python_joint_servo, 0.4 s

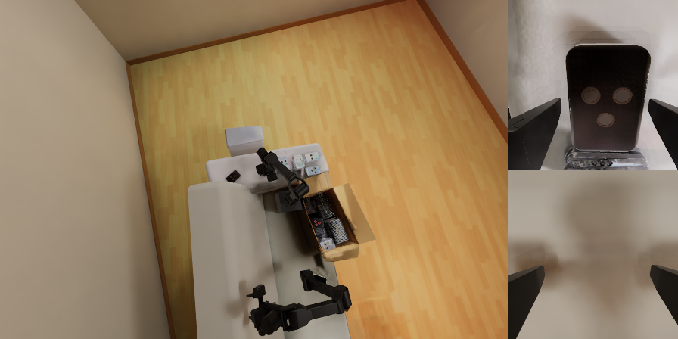R joints 0 69 74 -45 1 1, -347 -232 285, -77 2 -64, 3 100 0, 86. L joints -63 91 56 -56 0 -70, -112 463 40, 2 -1 -100, -11 99 -2, 72. Camera -261 178 1329, 4 23 -97, 99 -16 0
right.servo_j([0.003, 1.202, 1.291, -0.782, 0.019, 0.020])
right.gripper.move(0.086)
left.servo_j([-1.105, 1.590, 0.970, -0.971, 0.005, -1.219])
left.gripper.move(0.072)

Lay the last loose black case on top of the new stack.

left.servo_j([-1.021, 1.634, 1.107, -1.041, -0.078, -1.222])
